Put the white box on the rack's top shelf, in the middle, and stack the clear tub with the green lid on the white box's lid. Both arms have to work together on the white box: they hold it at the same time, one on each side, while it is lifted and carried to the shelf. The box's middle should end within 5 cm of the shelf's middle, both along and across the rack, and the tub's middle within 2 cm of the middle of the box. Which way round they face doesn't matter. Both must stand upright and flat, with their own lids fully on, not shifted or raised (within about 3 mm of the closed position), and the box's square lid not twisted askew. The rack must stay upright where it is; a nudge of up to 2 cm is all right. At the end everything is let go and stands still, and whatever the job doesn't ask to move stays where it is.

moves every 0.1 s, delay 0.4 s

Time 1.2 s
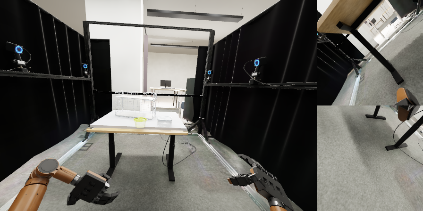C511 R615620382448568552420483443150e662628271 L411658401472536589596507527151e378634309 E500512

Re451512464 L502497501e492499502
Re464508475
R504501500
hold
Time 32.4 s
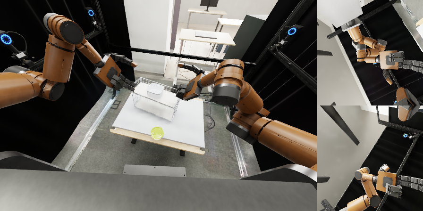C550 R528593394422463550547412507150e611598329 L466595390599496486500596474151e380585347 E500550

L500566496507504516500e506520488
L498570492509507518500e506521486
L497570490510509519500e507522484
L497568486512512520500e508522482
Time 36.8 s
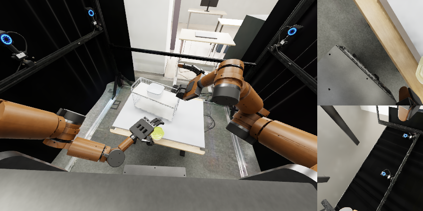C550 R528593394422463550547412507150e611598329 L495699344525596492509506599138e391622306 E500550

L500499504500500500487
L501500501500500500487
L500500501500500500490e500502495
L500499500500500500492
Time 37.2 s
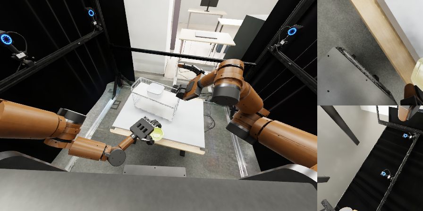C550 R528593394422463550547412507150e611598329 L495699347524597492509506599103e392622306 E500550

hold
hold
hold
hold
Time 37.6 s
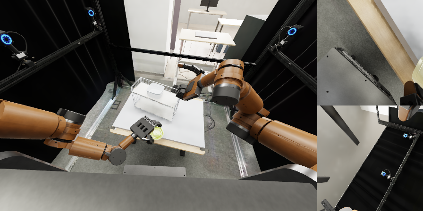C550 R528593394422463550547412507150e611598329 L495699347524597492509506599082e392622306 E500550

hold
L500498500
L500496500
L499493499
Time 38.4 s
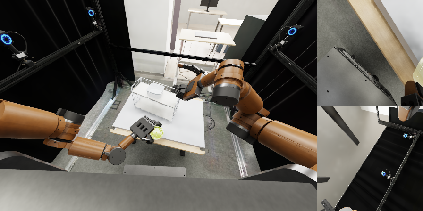C550 R528593395422463550547412507150e611598329 L495698347524597492509506599081e390622306 E500550

L495473513500501499500
L494465516500502499500
L492460518
L492459520501502500500
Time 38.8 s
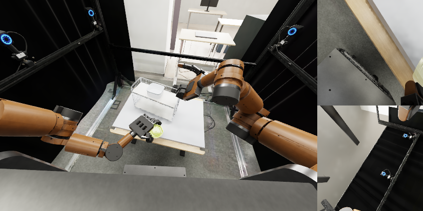C550 R528593395422463550547412507150e611598329 L494693349524597492509506599081e386621311 E500550

L492459520
L492459520500502500500
L492459520500503499500
L492458521501502499500
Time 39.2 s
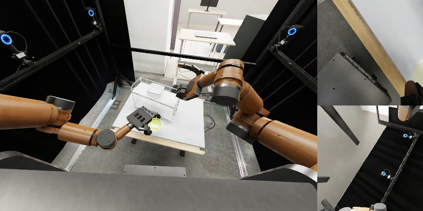C550 R528593395422463550547412507150e611598329 L491678356524597491511506599081e377615322 E500550

L491460520501502500500
L491459520500503500500
L491459521500503500500
L491459522501504500500
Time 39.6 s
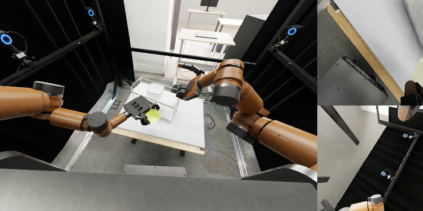C550 R528593395422463550547412507150e611598329 L488661364524597490515506599081e369603333 E500550

L490460522501504500500e484458514
L488460523501506500500
L488461525501509500500
L491478516501506500500
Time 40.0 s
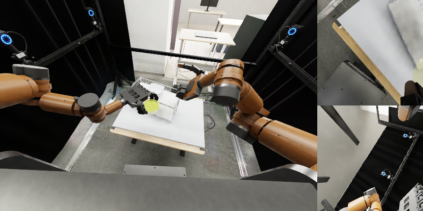C550 R528593395422463550547412507150e611598329 L484644373524596489520507598081e363588342 E500550

L496494507501503500500
L498500501500503500500e493507496
L498499501500502500500e493508496
L498500501499503500500
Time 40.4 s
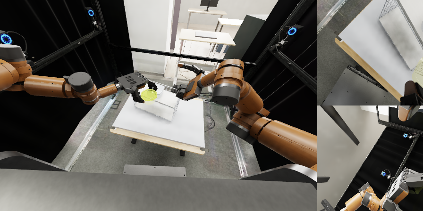C550 R528593395422463550547412507150e611598329 L480629382523596487529506595081e355572346 E500550

L498500502500503500500
L498499502501503500500
L498499501
L498499501500502500500
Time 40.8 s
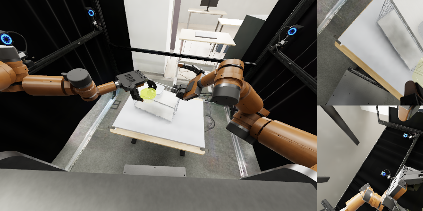C550 R528593395422463550547412507150e611598329 L479628383522596486534506594081e353573345 E500550

L499500501500504500500
L498500501500506500500e495507497
L499499500500503500500e496506497
hold
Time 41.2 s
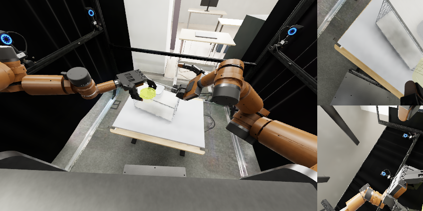C550 R528593395422463550547412507150e611598329 L479628384522596485537506593081e351573345 E500550

hold
hold
hold
hold
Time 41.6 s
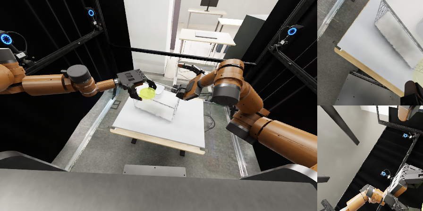C550 R528593395422463550547412507150e611598329 L478628384521597484542506591081e350575344 E500550

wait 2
L501500506
L503500512
L503499511
L504499511
L504500512
L504500513
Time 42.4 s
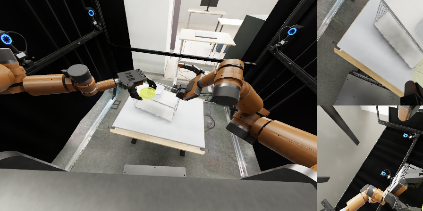C550 R528593395422463550547412507150e611598329 L479628386521596484542506591081e351575344 E500550

L504499513
L504499513
L504499513
L503499510
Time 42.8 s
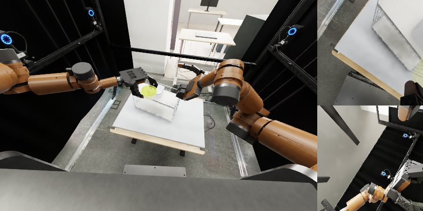C550 R528593395422463550547412507150e611598329 L480628391521596484542506591081e354576345 E500550

L503500510
L504500513
L505500513500501501500
L504500513
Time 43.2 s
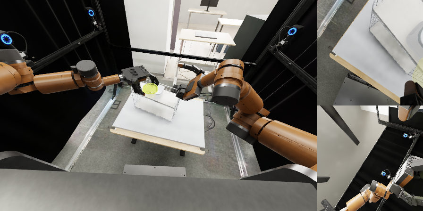C550 R528593395422463550547412507150e611598329 L482628396521596484542506591081e357577346 E500550

L504499513
L504500513
L504500510
L503500510
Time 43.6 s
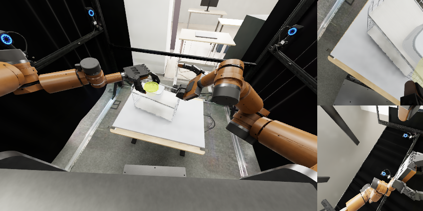C550 R528593395422463550547412507150e611598329 L484628402520597484543506590081e361577346 E500550

L503501512
L504501513
L505501513
L505501513
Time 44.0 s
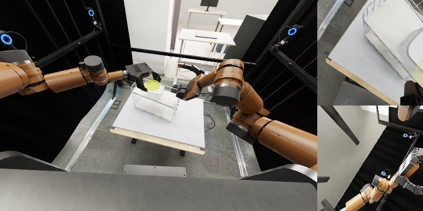C550 R528593395422463550547412507150e611598329 L486628407520597484543506590081e366578347 E500550

L504502512
L503501509
L503503510
L504505511
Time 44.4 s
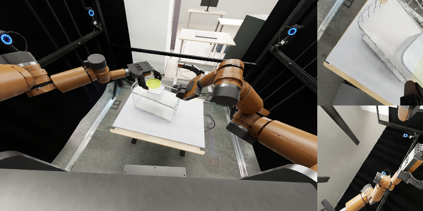C550 R528593395422463550547412507150e611598329 L487629413520597484543506590081e372580347 E500550

L504505511
L503503507
L502503503e509507497
L501506503e510509496
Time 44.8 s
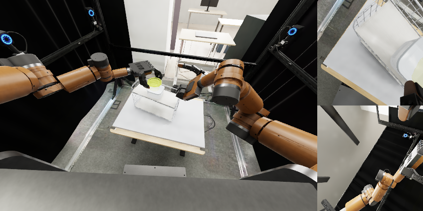C550 R528593395422463550547412507150e611598329 L489631417519597484543506590081e378582346 E500550

L500505502501500500520
L501500500500500500520
L501500500500500500506
hold
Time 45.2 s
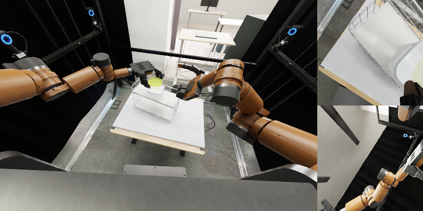C550 R528593395422463550547412507150e611598329 L490633420520597484543506590081e384584345 E500550

hold
hold
L499500498500500500525
L498500496500500500525
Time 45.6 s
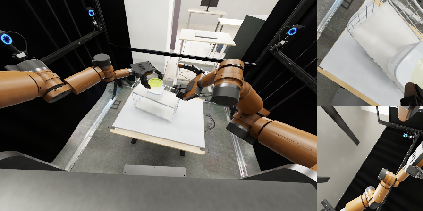C550 R528593395422463550547412507150e611598329 L490633421520597485543506590101e386585344 E500550

L496499493500500500527
L495498491500500500519
L496492493500500500506
L498485496
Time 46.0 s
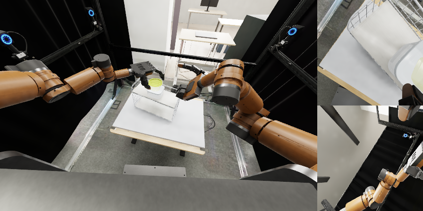C550 R528593395422463550547412507150e611598329 L490633420520597484543506590122e384586344 E500550

L498480496
L497477495
L497479494
L497480494
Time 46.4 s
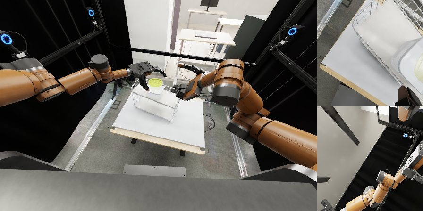C550 R528593395422463550547412507150e611598329 L488631417520596484543506590146e377584345 E500550

L496483494
L496485494
L498492497
L499498500
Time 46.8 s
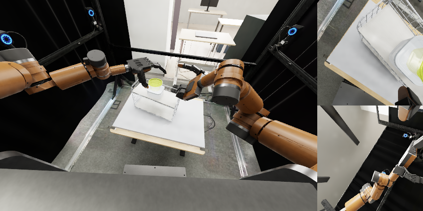C550 R528593395422463550547412507150e611598329 L487622414520596484543506590146e371576348 E500550

hold
hold
hold
hold
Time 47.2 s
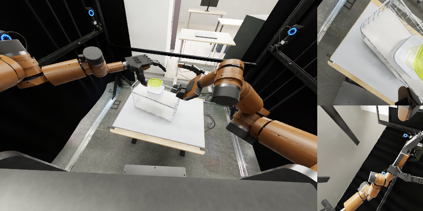C550 R528593395422463550547412507150e611598329 L486617412520597484543506590146e368570349 E500550

hold
hold
hold
hold
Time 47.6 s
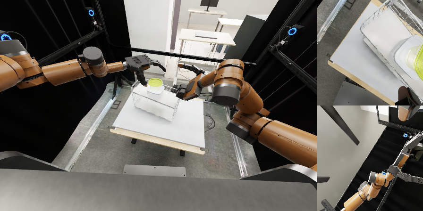C550 R528593395422463550547412507150e611598329 L486617412520597484543506590146e368570349 E500550

hold
hold
hold
hold
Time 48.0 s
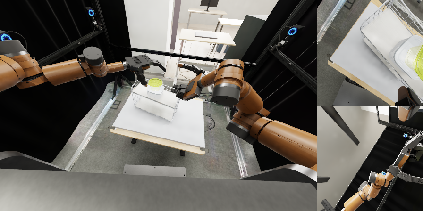C550 R528593395422463550547412507150e611598329 L486617412520597484543506590146e368570349 E500550

hold
hold
hold
hold
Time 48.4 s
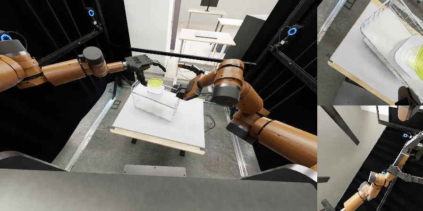C550 R528593395422463550547412507150e611598329 L486617412520597484543506590146e368570349 E500550

done
